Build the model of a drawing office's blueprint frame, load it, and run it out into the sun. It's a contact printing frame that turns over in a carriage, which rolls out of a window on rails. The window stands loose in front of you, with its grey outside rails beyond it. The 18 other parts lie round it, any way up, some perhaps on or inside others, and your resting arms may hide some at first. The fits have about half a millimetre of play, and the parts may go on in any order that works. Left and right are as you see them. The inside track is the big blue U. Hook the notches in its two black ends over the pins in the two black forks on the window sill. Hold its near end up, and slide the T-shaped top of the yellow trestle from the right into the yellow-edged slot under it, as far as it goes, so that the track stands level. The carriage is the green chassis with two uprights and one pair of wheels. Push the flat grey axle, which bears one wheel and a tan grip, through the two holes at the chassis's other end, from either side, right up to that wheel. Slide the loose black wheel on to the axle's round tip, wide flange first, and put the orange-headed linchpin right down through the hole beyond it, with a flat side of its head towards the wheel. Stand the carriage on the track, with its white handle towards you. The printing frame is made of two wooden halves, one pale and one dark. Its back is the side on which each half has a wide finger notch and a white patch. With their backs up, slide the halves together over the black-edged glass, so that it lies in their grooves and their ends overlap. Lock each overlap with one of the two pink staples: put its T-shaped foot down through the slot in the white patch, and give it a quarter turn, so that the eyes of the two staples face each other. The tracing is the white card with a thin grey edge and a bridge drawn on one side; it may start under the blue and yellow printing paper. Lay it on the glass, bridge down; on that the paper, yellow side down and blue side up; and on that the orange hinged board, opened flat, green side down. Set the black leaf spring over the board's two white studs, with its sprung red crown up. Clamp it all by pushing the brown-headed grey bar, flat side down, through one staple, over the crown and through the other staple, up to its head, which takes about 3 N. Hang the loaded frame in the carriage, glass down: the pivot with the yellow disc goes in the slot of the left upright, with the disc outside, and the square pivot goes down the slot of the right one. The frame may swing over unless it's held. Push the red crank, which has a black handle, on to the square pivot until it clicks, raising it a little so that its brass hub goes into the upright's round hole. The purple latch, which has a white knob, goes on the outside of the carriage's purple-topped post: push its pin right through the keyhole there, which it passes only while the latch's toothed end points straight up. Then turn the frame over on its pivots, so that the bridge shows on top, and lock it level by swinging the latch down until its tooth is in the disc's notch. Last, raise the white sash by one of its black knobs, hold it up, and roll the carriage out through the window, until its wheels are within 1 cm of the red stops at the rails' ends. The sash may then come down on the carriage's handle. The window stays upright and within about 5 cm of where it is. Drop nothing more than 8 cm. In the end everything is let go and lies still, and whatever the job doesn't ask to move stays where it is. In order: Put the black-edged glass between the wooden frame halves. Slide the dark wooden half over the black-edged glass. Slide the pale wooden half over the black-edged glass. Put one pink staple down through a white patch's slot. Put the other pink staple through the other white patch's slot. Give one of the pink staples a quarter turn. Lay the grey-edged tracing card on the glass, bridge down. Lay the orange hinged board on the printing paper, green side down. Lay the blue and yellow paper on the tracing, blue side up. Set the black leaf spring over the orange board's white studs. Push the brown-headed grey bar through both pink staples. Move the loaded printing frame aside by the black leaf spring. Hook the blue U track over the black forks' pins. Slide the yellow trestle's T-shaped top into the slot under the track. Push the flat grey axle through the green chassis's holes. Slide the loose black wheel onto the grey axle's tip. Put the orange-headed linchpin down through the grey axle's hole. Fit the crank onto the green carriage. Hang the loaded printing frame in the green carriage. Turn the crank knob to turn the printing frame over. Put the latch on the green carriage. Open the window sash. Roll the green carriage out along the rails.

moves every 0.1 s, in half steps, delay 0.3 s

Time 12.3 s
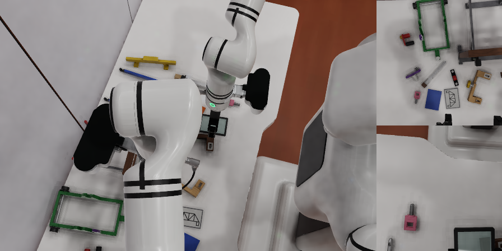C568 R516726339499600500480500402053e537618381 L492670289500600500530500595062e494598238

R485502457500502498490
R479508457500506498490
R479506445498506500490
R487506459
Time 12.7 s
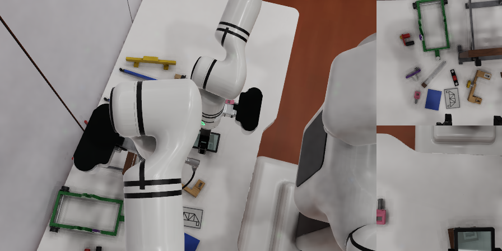C568 R511726329500600501476501403053e533620371 L492670289500600500530500595062e494598238

R490504469
R495510480500502500490
R497514484
R495514486
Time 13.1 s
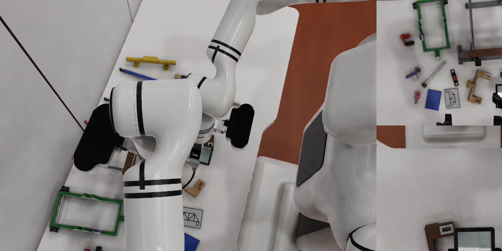C568 R506727321499600500473500404053e531622363 L492670289500600500530500595062e494598238

R495512488500502500490
R495512488
R497512486
R497510486
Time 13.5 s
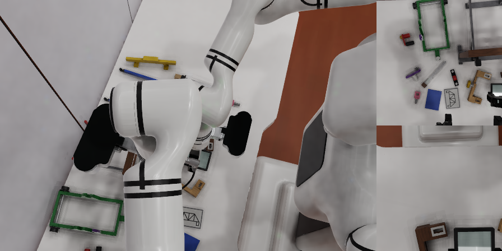C568 R506729318500600500471500404053e531624359 L492670289500600500530500595062e494598238

R499508490
R500504494
R500502496
hold
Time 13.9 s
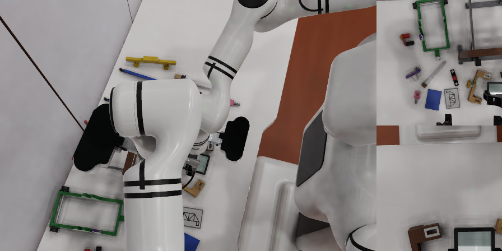C568 R505731317500600500471500404053e531626357 L492670289500600500530500595062e494598238

hold
hold
hold
hold
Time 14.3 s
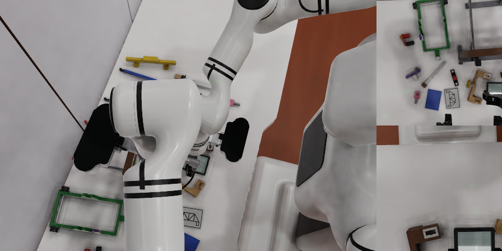C568 R505731316500600500471500404053e531626356 L492670289500600500530500595062e494598238

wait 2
R500510500
R500516500
R502518500500502500490
R500516500
R500512502
R502512502
R502514502
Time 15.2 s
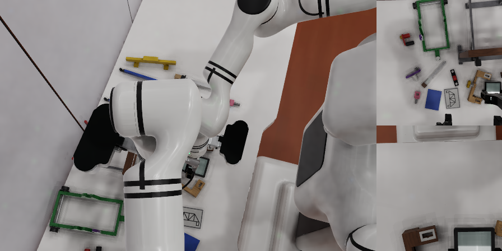C568 R504734316499600499471499404053e532628355 L492670289500600500530500595062e494598238

R502516502
R502510502
R502504502
hold
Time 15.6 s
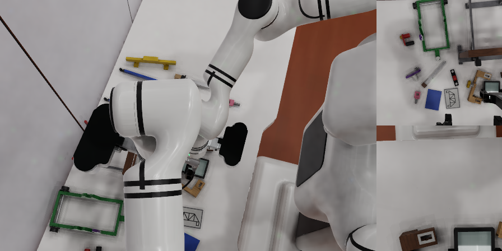C568 R504737316499600499471499404053e532629355 L492670289500600500530500595062e494598238

hold
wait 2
R500500502500500500514 L506514506
R500500500500500500507 L509530513
R500476500500498500505 L513538515
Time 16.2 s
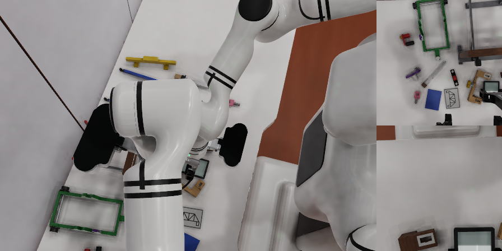C568 R505737316499600499471499404053e533630354 L492670289500600500530500595062e494599238

R500450502500494500500 L513536517
R495456512500482504500 L515536517
R495476520502470504500 L515538517
R497488522502464504500 L513538515
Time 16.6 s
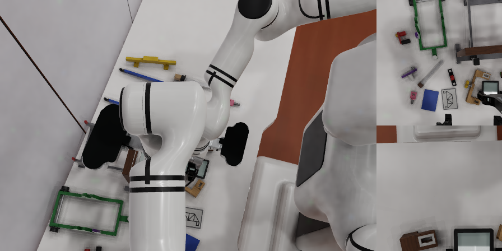C568 R505733315500600499473499404059e532628356 L494676292500600500530500595062e494602240

R497490520500466504500 L513538517
R497492522500466506500 L515536517
R495492522500466506500 L515536517
R497492520500466504500 L515536515
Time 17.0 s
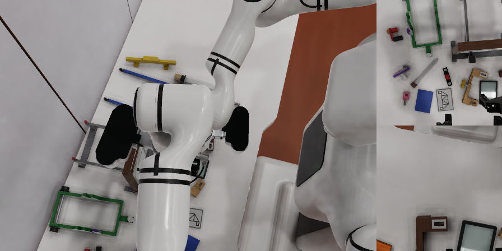C568 R505730318497600499498499400059e532625361 L496683295500600500530500595062e494607243

R497490520500466504500 L515538517
R497490520500466506500 L515538517
R497492522498466506500 L515536517
R497492522498466504500 L513536517
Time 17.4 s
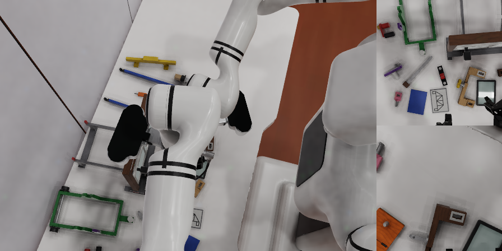C568 R505728322494600498525499403059e532623367 L499691298500600500530500595062e494611246

R497492522498468504500 L513536517
R499492520498466504500 L513536517
R499492522498466504500 L515538517
R499490520498466504500 L515538517
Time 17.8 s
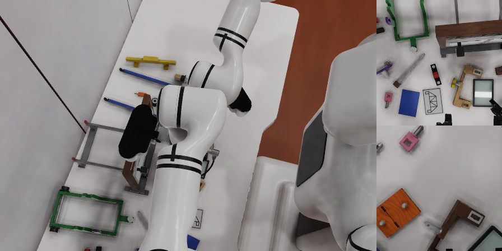C568 R505727326492600495550499413059e534622373 L501698302500600500530500595062e495616250

R499492520498468504500 L515536517
R499492520496468504500 L513536517
R501492520496466502500 L515538517
R501492520496468502500 L515538515
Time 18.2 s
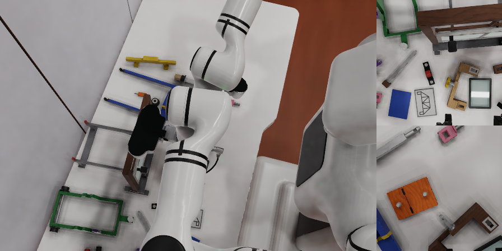C568 R505726329491599491571500430059e536620379 L504705305500600500530500595062e497620253

R497490518496468502500 L515536517
R499490520496468502500 L513536517
R497490518496468502500 L515536517500498500500
R499492518496470502500 L515534515
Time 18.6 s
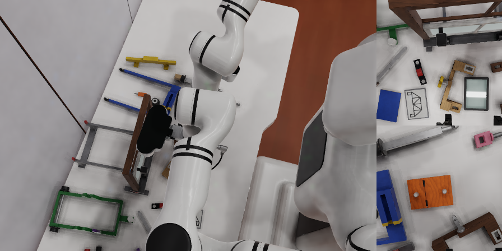C568 R506725333493599486588500452059e538619384 L507712308500600500530500595062e499625257

R499492514496476502500 L513528513
R499494514496482500500 L509524511
R498494508498492500500 L506514504
R500496506498494500500 L504512504
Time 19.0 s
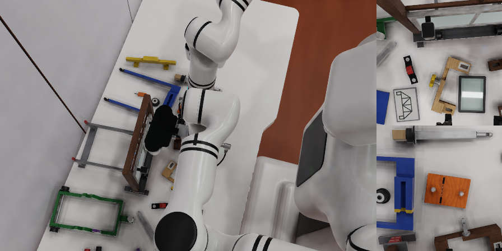C568 R506723336495598482597500474059e540618387 L509719311500600500529500596062e501629260

R500494506498490500500 L504512504
R499494510498490500500 L506514506
R500494508498490500500 L504514506
R500496508498490500500 L504514504
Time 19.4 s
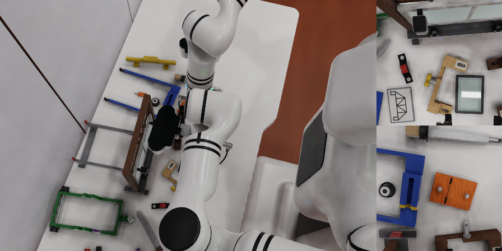C568 R506723338497598480598500483059e541619388 L510721312500600500529500596062e502630261

R498496506500490500500 L504512504
R500496504 L502506502
R500496498
R500496496
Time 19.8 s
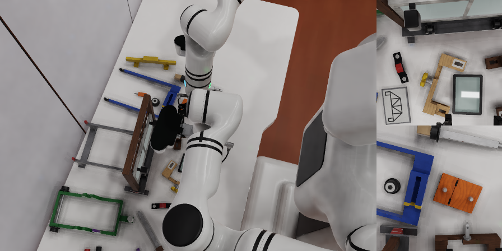C568 R506723339498598480600500491059e542619389 L511724313500600500529500596062e503632262

R498496498
hold
hold
hold
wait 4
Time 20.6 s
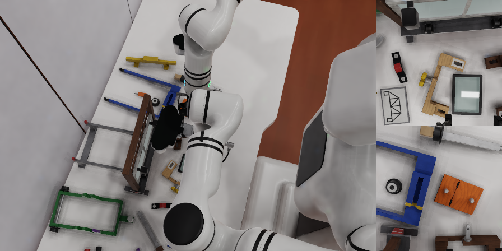C568 R505722339498598480600500491059e542619389 L511724314500600500529500596062e503632263

R501522508498500500460 L490522503
R501542512498500500460 L480540507
R505544510500502500468 L484540505
R504536502500502500487 L494532506
R502532502500500500495 L496528504
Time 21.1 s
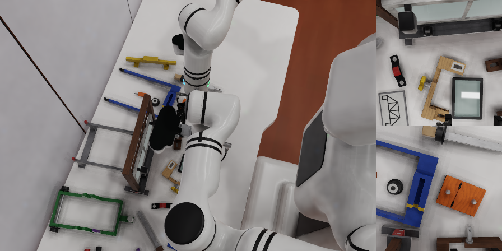C568 R505726341498598479600500492027e542621389 L508728314499600500530500596062e504633263

R504526500 L498522502
R504522496 L500516500
R500518496 L502514500
R500516496 L502512500
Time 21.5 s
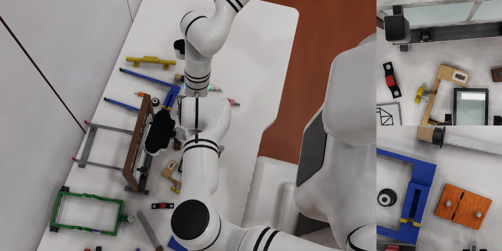C568 R506732341498598479600500491014e543625388 L507733315500600500529500596062e506636264

R502516496 L502512500e498494502
R502512498 L502508500e496490502
R502506498 L500504504
L498508502
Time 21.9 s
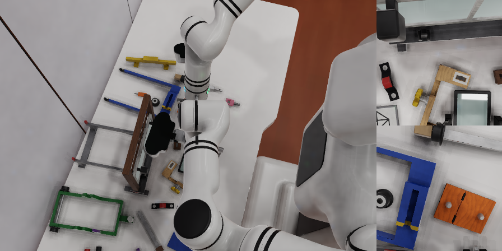C568 R505735341498598479600500491014e543627387 L507736314500600500530501595062e507637265

L502506500
L504502500
L504502500
L504504500
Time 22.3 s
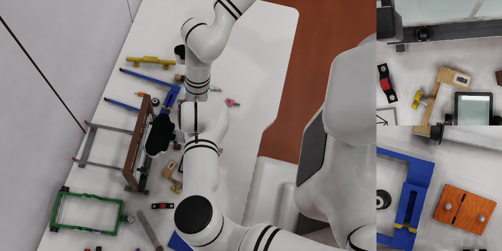C568 R506735341498598479600500491014e544628386 L506737315500600500530500596062e507636265

L504504500
L504502500
L504502500
L504504500
L504504500
L504502500
L504502500
L504504500
L504504500
L504500500
L504498500
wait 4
R500500500500500500486 L500498500500500500460
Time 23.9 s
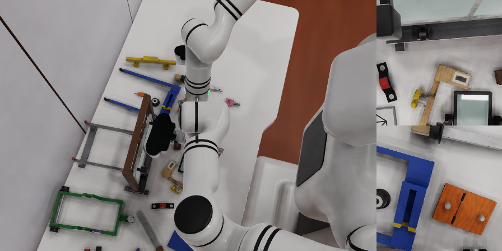C568 R506736341498598479600500491014e544628386 L507737315500600500529500596062e507636265

R500500500500500500486 L500498500502500500460
R500500500500500500494 L500500500502500500460
R500500500500500500495 L498502500500500500460
R500500500500500500495 L498500500500500500460
hold
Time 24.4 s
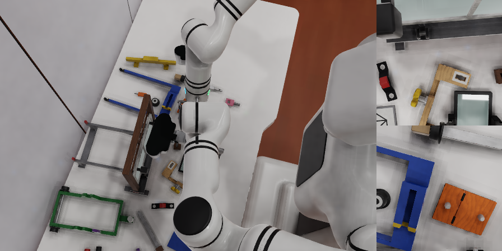C568 R506736341498598479600500491006e544628386 L507737315500600501529500596053e506636265

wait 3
R506498494500510500495
R515494489500518500495
R510494497500510500495
R504498500500508502495
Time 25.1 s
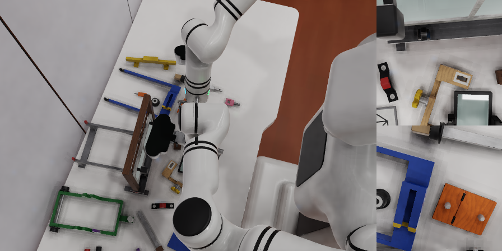C568 R506736340498598479599500488006e544628387 L507737315500600500529500596053e506636264

R506498498502512502495
R510498495502512500495
R506498498500510500495
R506502498500510500495
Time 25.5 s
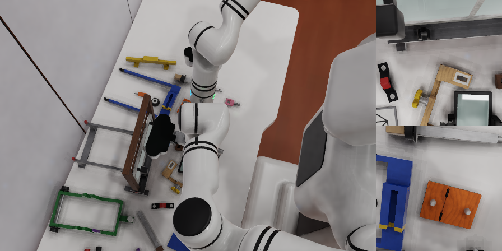C568 R509735338496598479598500479006e545627388 L507737315500600500529500596053e506636264

R508504499500510500495
R506502496500506502495
hold
R498500504
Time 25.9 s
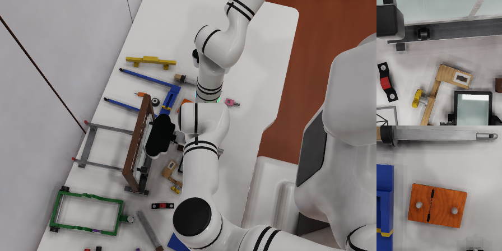C568 R511735337494598480596500471006e545627389 L507737315500600500529500596053e506636264

R496500506
R498500506
R498500504
R498498504
